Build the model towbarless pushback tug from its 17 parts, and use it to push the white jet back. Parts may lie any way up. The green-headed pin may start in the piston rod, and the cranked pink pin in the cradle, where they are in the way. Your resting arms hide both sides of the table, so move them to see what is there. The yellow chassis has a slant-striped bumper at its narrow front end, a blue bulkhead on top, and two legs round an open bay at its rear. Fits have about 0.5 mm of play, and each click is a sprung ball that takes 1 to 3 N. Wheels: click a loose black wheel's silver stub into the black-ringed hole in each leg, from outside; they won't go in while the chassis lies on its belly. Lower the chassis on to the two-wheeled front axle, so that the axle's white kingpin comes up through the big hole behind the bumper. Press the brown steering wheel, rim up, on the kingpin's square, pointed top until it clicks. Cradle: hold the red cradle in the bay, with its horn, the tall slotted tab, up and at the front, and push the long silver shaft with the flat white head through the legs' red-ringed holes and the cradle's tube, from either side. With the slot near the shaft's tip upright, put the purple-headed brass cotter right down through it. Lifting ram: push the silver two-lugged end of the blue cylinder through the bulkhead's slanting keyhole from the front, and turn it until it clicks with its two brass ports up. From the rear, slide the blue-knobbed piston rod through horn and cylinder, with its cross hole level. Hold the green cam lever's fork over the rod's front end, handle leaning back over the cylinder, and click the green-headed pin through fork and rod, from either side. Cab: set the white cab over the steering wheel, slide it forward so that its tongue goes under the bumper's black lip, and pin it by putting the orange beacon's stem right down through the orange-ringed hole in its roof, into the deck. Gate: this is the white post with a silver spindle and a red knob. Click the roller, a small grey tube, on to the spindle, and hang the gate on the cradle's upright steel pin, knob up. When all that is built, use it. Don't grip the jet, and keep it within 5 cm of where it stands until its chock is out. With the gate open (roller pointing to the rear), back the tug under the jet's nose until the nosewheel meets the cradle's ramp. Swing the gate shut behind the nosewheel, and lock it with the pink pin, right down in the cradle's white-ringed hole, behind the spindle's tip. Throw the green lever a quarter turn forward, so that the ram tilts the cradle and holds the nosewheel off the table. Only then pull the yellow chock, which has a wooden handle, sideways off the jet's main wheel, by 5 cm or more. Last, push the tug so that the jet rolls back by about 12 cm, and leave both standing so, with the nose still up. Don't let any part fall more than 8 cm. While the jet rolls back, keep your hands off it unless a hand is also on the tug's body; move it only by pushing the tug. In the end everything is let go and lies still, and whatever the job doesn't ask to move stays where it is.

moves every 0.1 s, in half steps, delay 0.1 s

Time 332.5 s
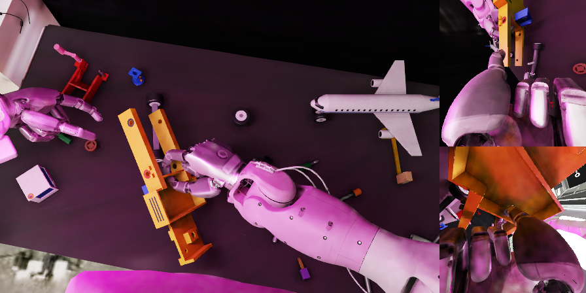C572 R472670290415551491520516403002e581628231 L437657307582547466480578560071e371584232

R515502520476530526500 L532534470465466471500
R513504518478530528500 L532534470465464471495
R513508518478530526500 L532534470465466471495
R508510513483522519500 L531536468464466469500
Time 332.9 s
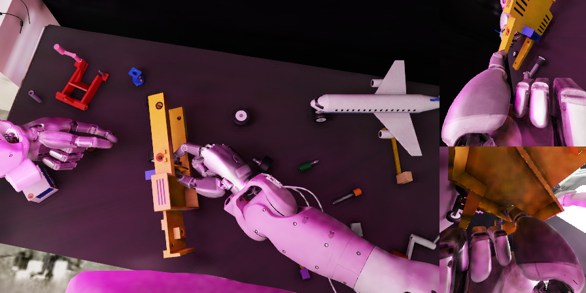C572 R475671294406533504495500400002e580633225 L444664301596519482487594532066e371586232

R505510507488514514500 L531536468464466469500
R503504504495508507500 L533536468465466471500
L533534468465466471500
L531534468465466471500
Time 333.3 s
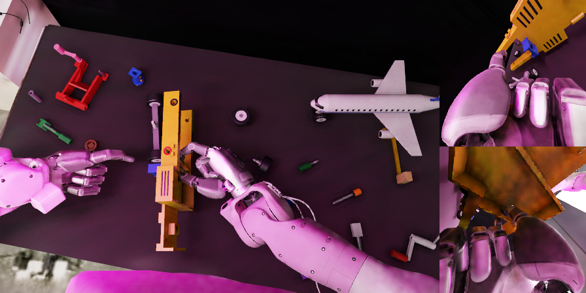C572 R476673295404528509489495401002e579636222 L451672295599492510508600502066e373590234

L532534470467468473500
L524526476476476480500
L515518483483484485500
L509508492491494493500
